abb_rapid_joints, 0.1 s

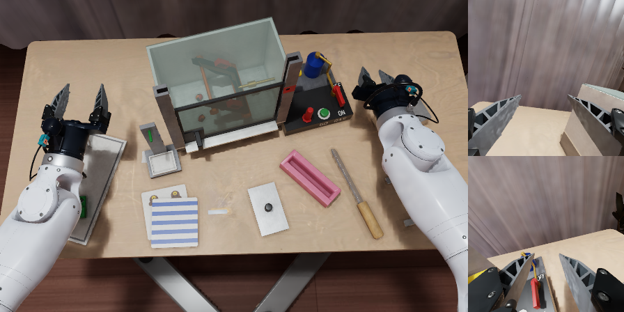R joints -58 -40 47 -78 81 6 -16, 641 -332 156, 93 2 -37, -9 -96 -28, 42. L joints 65 -33 -42 -83 -77 -23 2, 604 294 205, 98 -19 2, -19 -95 26, 83. Camera 174 7 990, 32 -2 -95, -5 -100 0
T_ROB_R: MoveAbsJ [-58.3,-39.8,47.0,-77.6,80.6,6.1,-16.3], vmax, fine, tool0;
T_ROB_R: g_MoveTo 41.9;
T_ROB_L: MoveAbsJ [65.2,-33.3,-41.8,-83.1,-76.9,-22.8,2.1], vmax, fine, tool0;
T_ROB_L: g_MoveTo 82.6;

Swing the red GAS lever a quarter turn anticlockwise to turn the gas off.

T_ROB_R: MoveAbsJ [-55.1,-41.2,45.0,-85.5,85.0,21.2,-34.3], vmax, fine, tool0;
T_ROB_R: g_MoveTo 10.7;
